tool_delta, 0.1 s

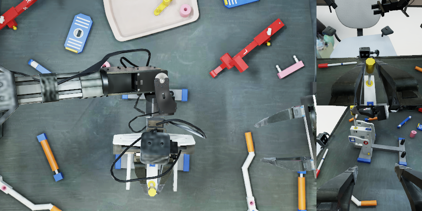R 217 685 -49, -91 38 -16, -17 1 99, 59. L -1 691 -138, -4 27 -96, -100 -6 2, 14. Camera 871, 2 100 3, 100 -2 0

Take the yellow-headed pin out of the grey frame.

R500500500500500500500 L546502488502502506486
